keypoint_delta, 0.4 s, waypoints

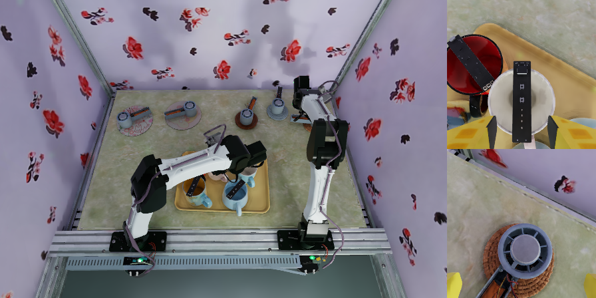R 416 858 695, 64 71 30, 48 -7 -87, 93. L -13 795 420, -29 82 50, 87 1 49, 40. Camera 960, 1 86 51, 100 -1 0

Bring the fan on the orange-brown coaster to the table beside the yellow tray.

R505505498496496508497507497 L500500500504500502496500498
